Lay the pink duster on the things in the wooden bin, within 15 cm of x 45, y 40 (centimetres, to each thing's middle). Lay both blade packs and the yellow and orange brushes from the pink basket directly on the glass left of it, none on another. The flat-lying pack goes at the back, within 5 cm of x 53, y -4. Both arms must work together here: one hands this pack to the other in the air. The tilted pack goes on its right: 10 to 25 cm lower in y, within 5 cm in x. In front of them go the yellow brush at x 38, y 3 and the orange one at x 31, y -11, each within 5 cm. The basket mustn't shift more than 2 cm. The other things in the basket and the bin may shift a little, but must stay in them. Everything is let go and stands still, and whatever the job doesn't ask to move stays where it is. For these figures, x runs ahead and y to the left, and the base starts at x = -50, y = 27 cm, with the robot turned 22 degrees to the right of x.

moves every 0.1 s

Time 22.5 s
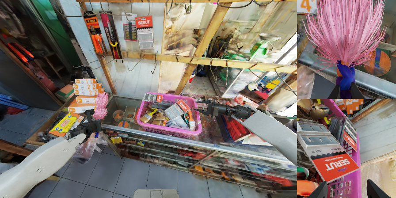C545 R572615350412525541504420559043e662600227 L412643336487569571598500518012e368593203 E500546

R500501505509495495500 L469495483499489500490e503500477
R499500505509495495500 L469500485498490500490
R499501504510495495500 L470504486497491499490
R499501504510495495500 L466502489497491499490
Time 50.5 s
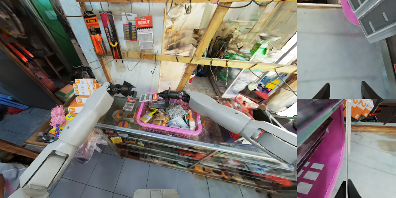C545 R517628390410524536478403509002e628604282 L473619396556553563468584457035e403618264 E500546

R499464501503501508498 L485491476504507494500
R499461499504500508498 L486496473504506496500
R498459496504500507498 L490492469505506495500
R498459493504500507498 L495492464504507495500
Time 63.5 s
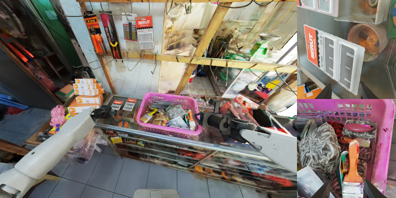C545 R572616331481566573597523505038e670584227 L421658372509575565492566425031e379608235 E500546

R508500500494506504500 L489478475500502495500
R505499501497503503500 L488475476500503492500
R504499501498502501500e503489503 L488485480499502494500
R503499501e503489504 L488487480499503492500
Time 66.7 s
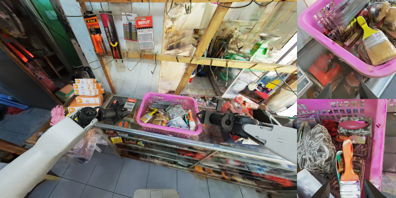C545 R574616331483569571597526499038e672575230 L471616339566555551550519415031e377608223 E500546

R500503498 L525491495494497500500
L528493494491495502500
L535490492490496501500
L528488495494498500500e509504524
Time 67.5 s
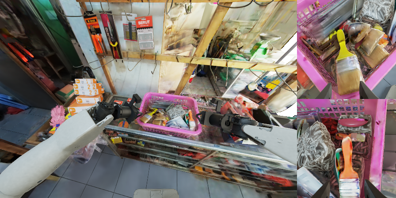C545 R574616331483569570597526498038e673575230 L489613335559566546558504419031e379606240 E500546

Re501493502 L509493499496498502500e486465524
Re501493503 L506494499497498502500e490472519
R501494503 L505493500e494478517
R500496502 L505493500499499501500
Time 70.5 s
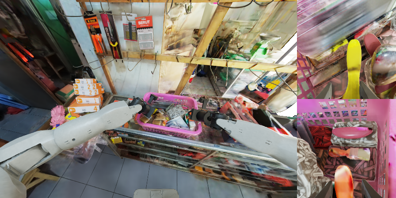C545 R571632348485568572596526496032e664590241 L506637353536583543576502435031e393597274 E500546

R499502507 L512516507497501501500e509486519
R499503502500500500468 L509506505
R499502500500500500468 L502501509500500501500
R500503498498500500483 L502501503499500501469e501489508
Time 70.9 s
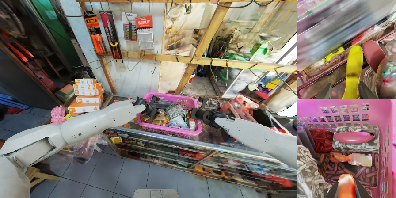C545 R571632350485567572596526496018e664591242 L509641355536584540575500434025e395595278 E500546

R500503498498500500483 L502499501500500501469e500488507
R500502498499499500483 L499498502500500501482
R500502498 L500498501500500500484
R500502499 L500498500500500500484
R499501498 L500498500500500500484
R500494501
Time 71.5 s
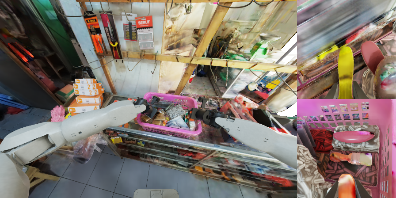C545 R571632350485568572596526496017e664591242 L509641355535585540575500433017e395592280 E500546

R501486504
R495474503 L501488500501500499490e495479507
R491465501 L501478500502500499490e492471509
R477462499503497501490e497493517 L498463502503501498490e488467507
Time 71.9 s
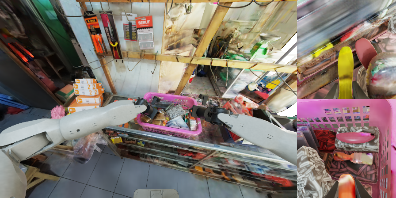C545 R569626349485570570597525495017e663590245 L510639353536585539574499433017e394587281 E500546

R466466497503495501490e493497521 L495454506505501497490
R460475500503493502490 L486463507505501497490
R458481503504492503490 L480478502503502497490
R462488503504492503490 L476486501502502499490e479470490
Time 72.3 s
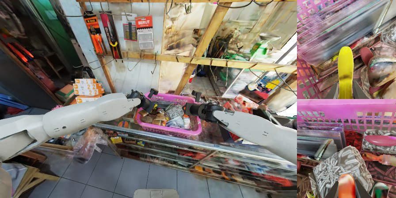C545 R555619348477568570596527505017e659592253 L505626354541581543573500431017e388579279 E500546

R462493502503492502490 L470492501501502499490e477468487
R462494504503492501490 L466488504502504499490e475469482
R460493505503491501490e482506525 L460482510505504499490
R472492504503494501490e490498519 L471490508503501500490
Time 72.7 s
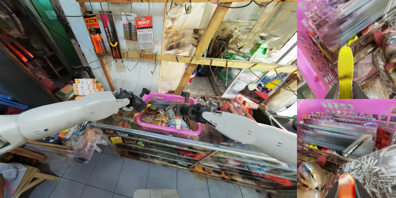C545 R540621347468567567594528517017e652597260 L493623355544579542568501427017e379570272 E500546

R475488505503494500490 L472498503501502499490
R470488505504492499490 L469501500501504499490
R462492503504490498490 L461500501501504499490
R470494500502493500490 L469497504
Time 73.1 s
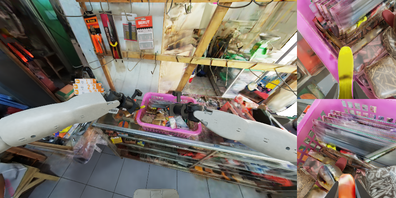C545 R531620348464566566593525526017e647598266 L484625353548579538563499423017e374567265 E500546

R471492500502493500490 L469495506502501500490
R469491501503491498490e485496522 L468496503502504499490
R464491502503489497490e481495526 L463496502502505498490
R472489502503492499490 L469498504
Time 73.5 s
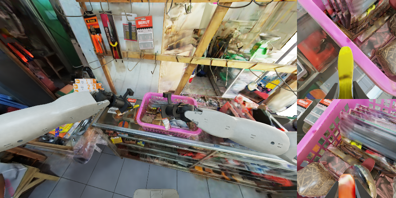C545 R517620346457567561589521540017e640599274 L470624354551577537559499419017e368564257 E500546

R472488503504493499490 L469499505501501500490
R468492501503491498490 L468500503501504499490
R462493500503490497490 L464501503501504499490
R471490500502493499490 L472500504e495502486
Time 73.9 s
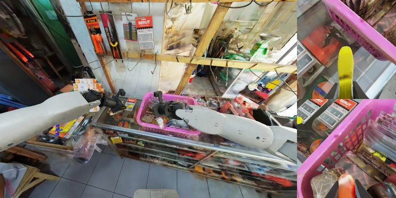C545 R505620346453567557585517550017e633600281 L459624355554576536555500417017e366563251 E500546

R475491500502494500490e486492517 L472505507501500500490e496505488
R474493501503493499490e486491518 L472514505500503499490
R473491503503492498490 L469524502
R477489502502494499490 L471524507500501500490
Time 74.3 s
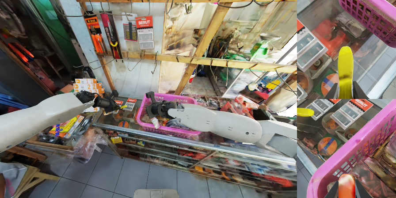C545 R496620345449568553580514558017e627599286 L448630358556576534553500415017e365564248 E500546

R484490502502496500490 L474522511
R488493502502497500490 L474525512
R493495502e498489509 L484517507
R497494502e501486508 L488518506
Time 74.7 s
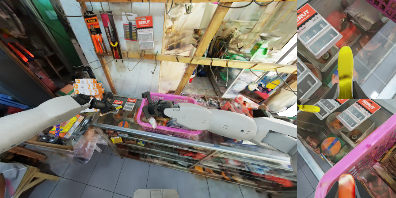C545 R493620345448568552578512561017e625598289 L438637362555576536554501416017e365565247 E500546

R499490504 L486522508
R499489505 L480526512e505514505
R499492503 L484519507e504512502
R499494502 L488520503
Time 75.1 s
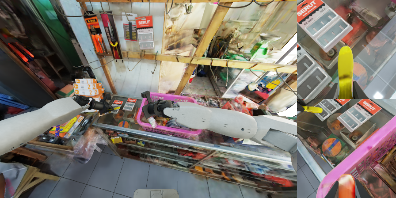C545 R492619345448568552578513562017e625596290 L432645366555575536553501415017e366569249 E500546

R500495502e502490504 L490520502
R500496501e503489505 L490515505
R500495502 L492510505
R501498501 L494508504
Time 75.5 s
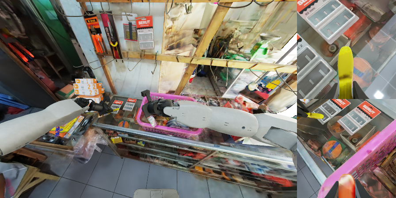C545 R492618346447567553578512562017e625593291 L428650368555575536553501415017e367571251 E500546

L496506502
L497505501
Re502490504 L497505502
Re502489504 L496506502
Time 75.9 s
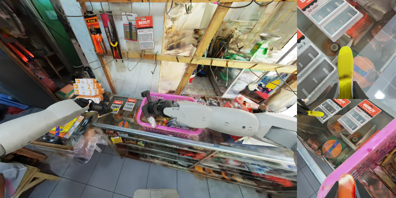C545 R492619345448567552578513562017e625592292 L426652369556575536553501415017e368572252 E500546

R500496501 L496507501
R500497501 L498505500
L499503500
hold
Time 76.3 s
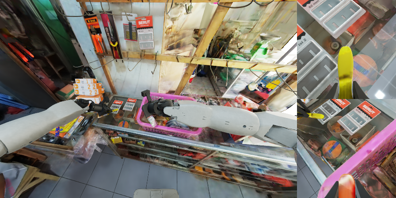C545 R492618346447567553578513562017e625591292 L425654369555575536553501415017e368573252 E500546

hold
hold
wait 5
L500503499
L500507498
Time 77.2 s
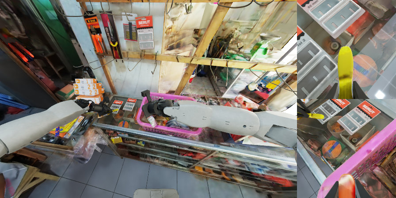C545 R492618346448567553578512562017e626591292 L425654369556575535553501415017e369573252 E500546

L500512497
L500515495
R487502498501498499490e490495509 L499517495
R475504496501497498490e479497515 L499517496
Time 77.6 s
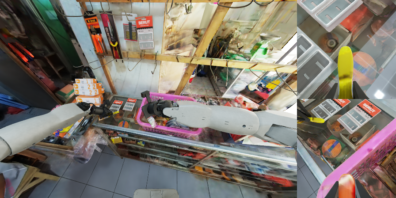C545 R490620345448568552577511562017e624590294 L425660367556575535552500415017e369575253 E500546

R464503494502496497490 L499514497
R459501493502496497490 L501510497
R463502493502496498490 L500507498
R464505493501496497490 L499505499
